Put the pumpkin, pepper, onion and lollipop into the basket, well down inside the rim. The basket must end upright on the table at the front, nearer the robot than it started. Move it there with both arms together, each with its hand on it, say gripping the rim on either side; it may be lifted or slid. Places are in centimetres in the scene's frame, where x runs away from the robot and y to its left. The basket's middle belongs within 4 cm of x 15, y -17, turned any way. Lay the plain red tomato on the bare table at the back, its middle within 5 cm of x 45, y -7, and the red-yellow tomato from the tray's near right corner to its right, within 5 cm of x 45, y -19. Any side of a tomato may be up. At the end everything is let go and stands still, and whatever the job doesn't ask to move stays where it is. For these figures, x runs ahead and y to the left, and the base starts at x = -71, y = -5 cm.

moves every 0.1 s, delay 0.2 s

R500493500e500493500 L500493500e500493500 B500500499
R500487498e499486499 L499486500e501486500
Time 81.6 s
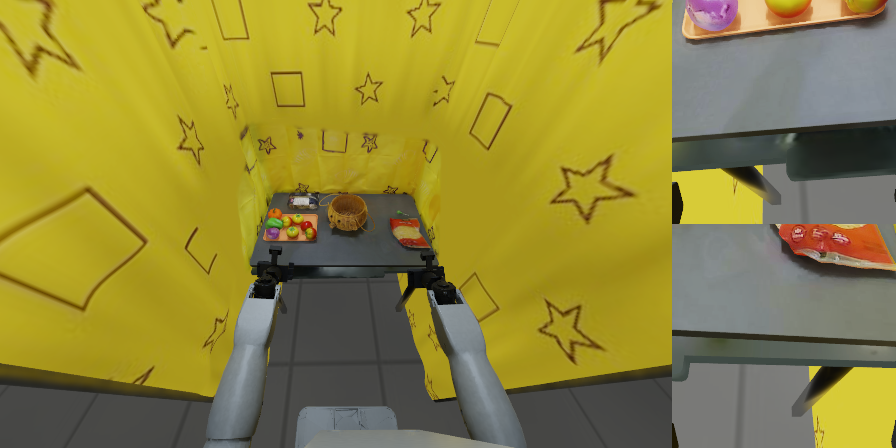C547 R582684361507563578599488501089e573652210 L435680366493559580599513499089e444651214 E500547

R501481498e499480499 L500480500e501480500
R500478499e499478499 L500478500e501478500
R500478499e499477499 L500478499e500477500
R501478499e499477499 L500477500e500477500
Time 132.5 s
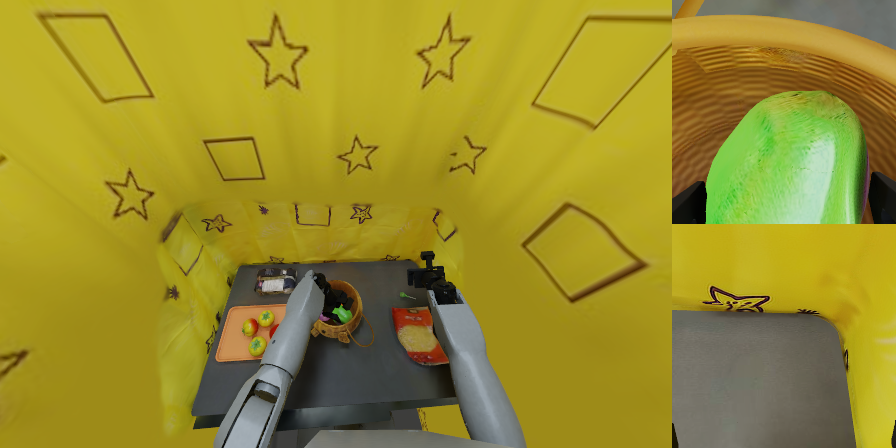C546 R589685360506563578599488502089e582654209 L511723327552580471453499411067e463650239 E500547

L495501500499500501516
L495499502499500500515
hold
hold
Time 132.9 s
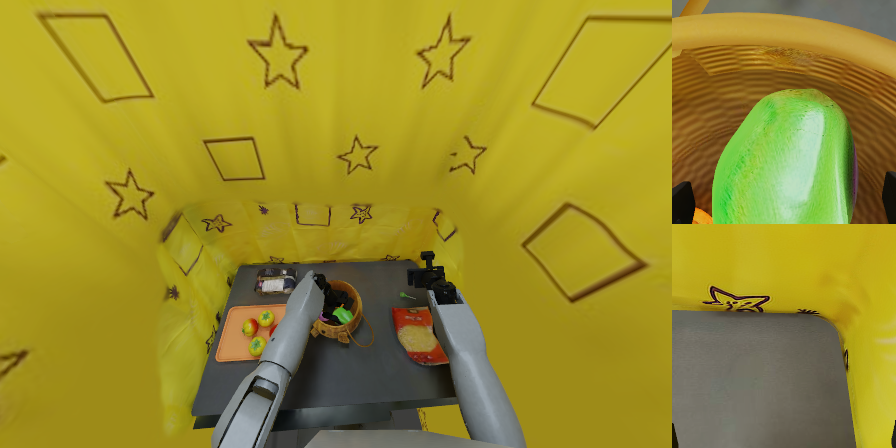C546 R589685360506563578599488502089e582654209 L511724327552580470453498412081e462650241 E500547

hold
hold
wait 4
R493500498499499500460 L498491502502499501500
R485501495497498501460 L497482504504499502500
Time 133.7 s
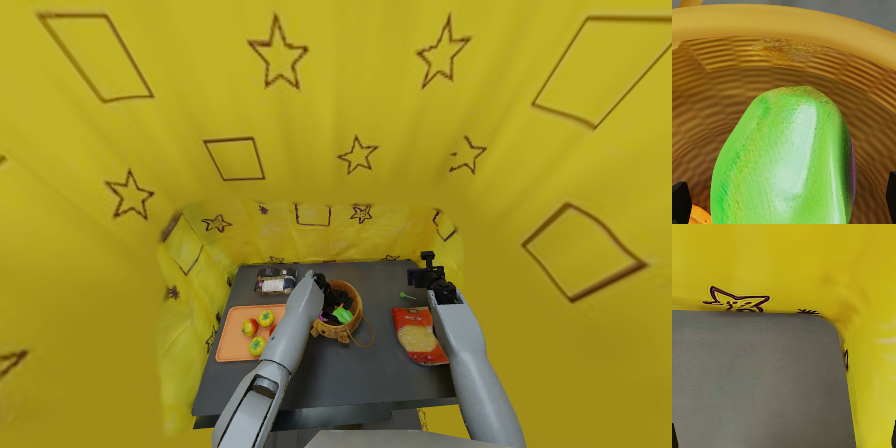C546 R589685360506563578599488502089e581654209 L511724327552580470453498412082e461650241 E500547

R470504489495496501469 L494467509507498504500
R457507486494494502489 L490459510509498506500
R445510481494492503500 L488451511509498506500e473500491
R442511479494492503500 L487448509509498506500e469497496
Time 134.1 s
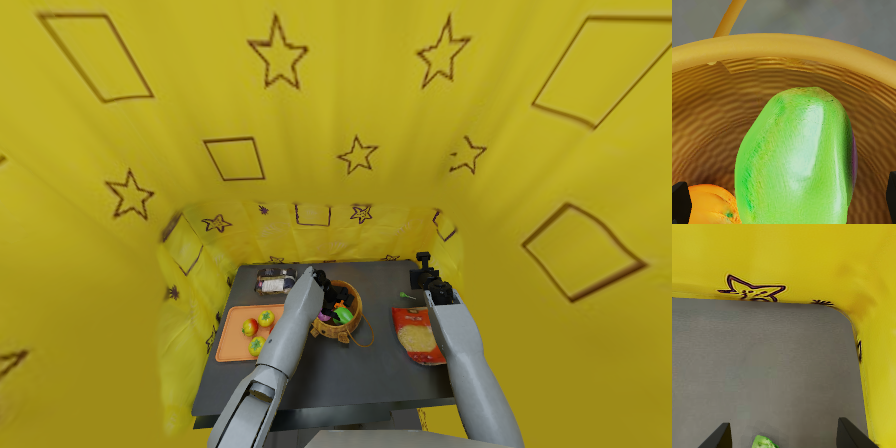C546 R580686357502567574599489507043e580654208 L510713330549584477454503411082e458651238 E500547

R441510478495491503500 L481454506506493505500
R440510478496491504500 L479459506504486504500
R445509480497492504500 L481476504502477504500
R449509481496492504500 L483492500501471503500e488503474
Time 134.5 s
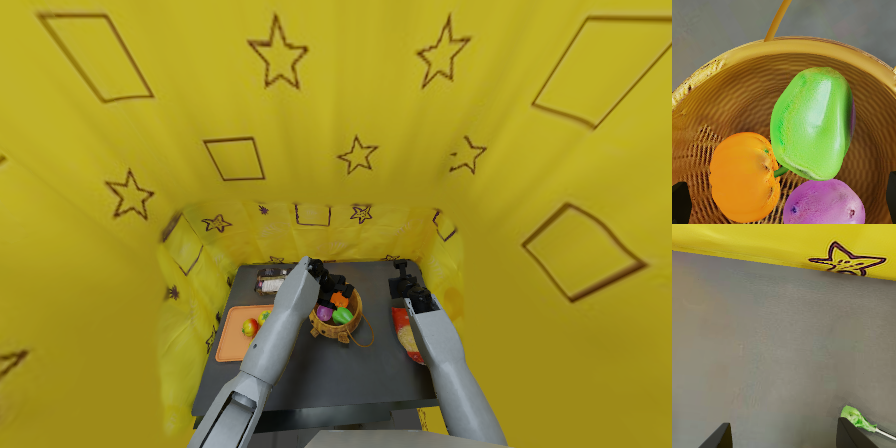C546 R556691349490572569598495520043e576654204 L504693334546588491464509407082e450651234 E500547

R458506484497493504500 L485502499501468501462e494504469
R466505488498495503500 L483504499501469500462
R478504492499497502500 L481505503502468498475
R484502494 L488504504501468495495
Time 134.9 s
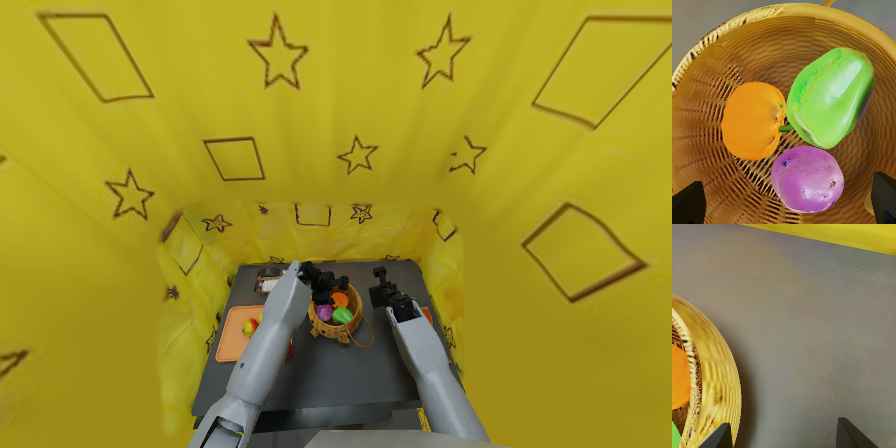C546 R539694342480573565596500529043e572654201 L496692336543590512505511401049e450653224 E500547

R492501497 L492506504501469492500
R496500499 L492506506501469491500
L490507508501469489500
Re505499501 L490507509501470487500
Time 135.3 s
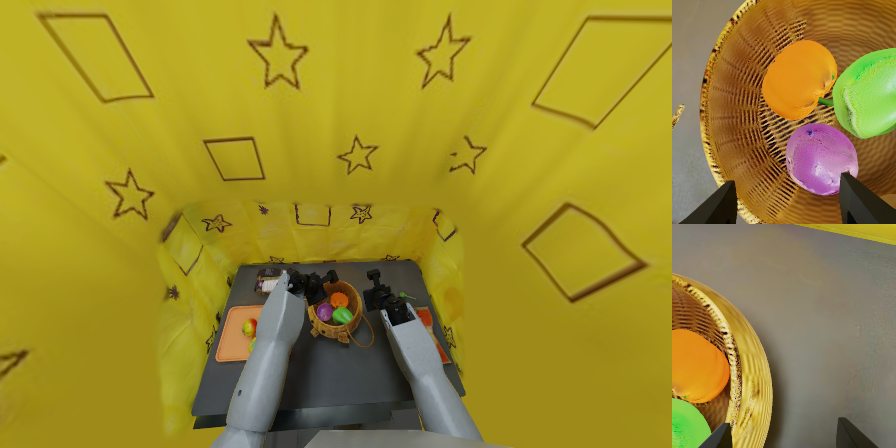C546 R535695340478574564595502531043e571654200 L489694340540585534549512414043e461654214 E500547

Re506499501 L492507509501473487500
L495506509501477487500
R502499500 L499505506500484490500e516497496
R501498501 L500503504500489493500e501499497
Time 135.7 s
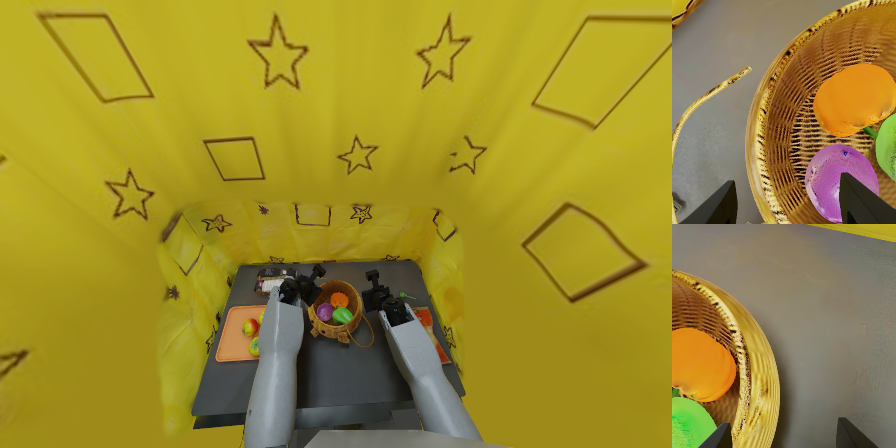C546 R534695340478574564595502531043e571654200 L483696345537577552579504439043e475654209 E500547

L497502500499496498500
L491502499
L496501499
hold
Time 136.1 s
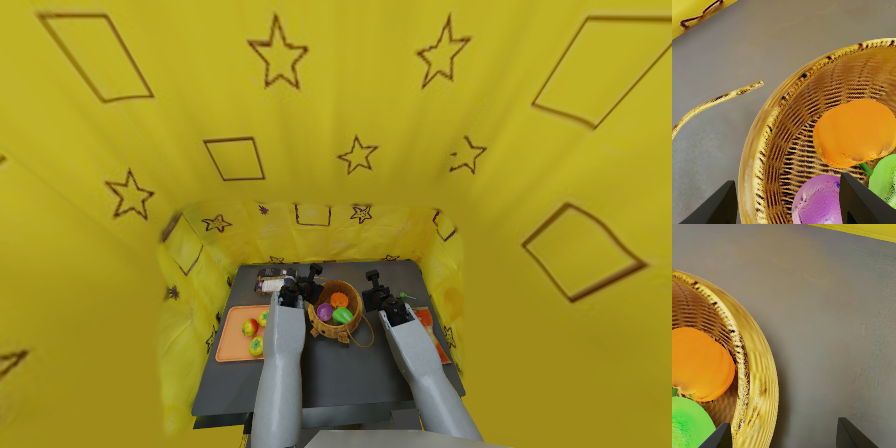C546 R534695340478574564595502531043e572654200 L483696346537575556585498447043e479653208 E500547

hold
hold
R495505501499500500500 L499507502
R490512503498500499500 L499513505
R482524506495500499500 L499523507e488500507
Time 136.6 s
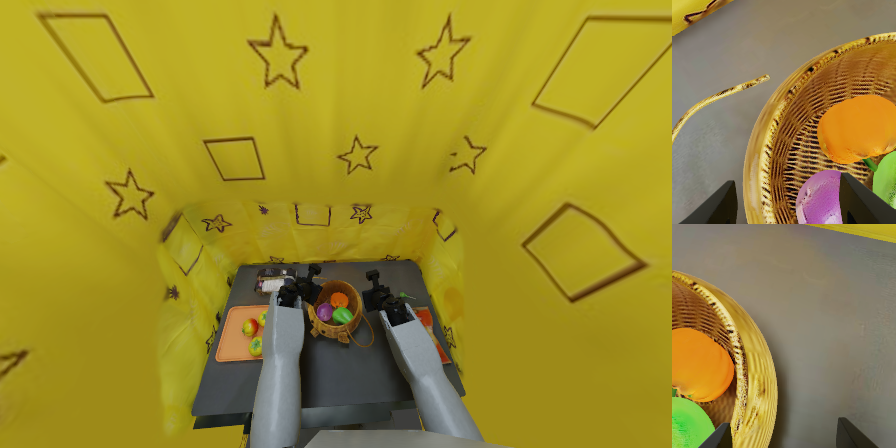C546 R534695340478574564595502531043e571654201 L483698346537575555585498447043e478654209 E500547

R473530507493499499500 L499527510e485501509
R478530508493499499500 L495527508
R487527508495499499500 L496524506
R496522505496500499500 L499515505
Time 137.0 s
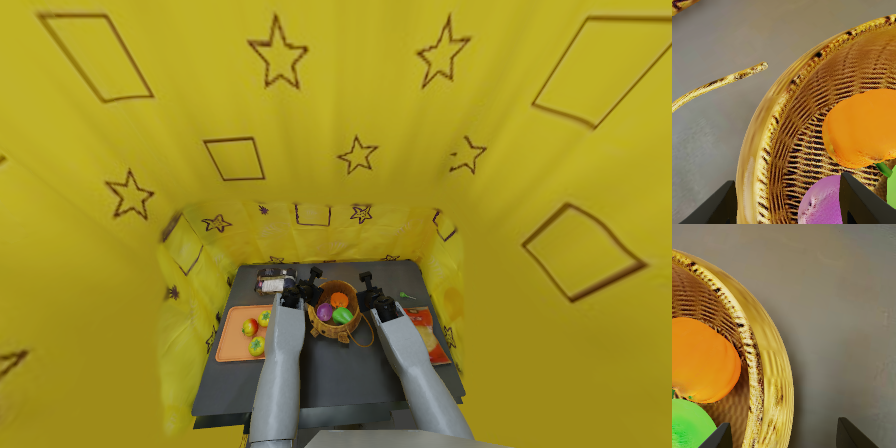C546 R527707342479579557595503532043e568654206 L482709348536576554585498447043e475654211 E500547

R500517503496500498500e505499512 L502509504e486500503
R499510502e507499509 L503505504e483500501
R499505503 L500504501
R502502501499500500460 L492502501500499501460
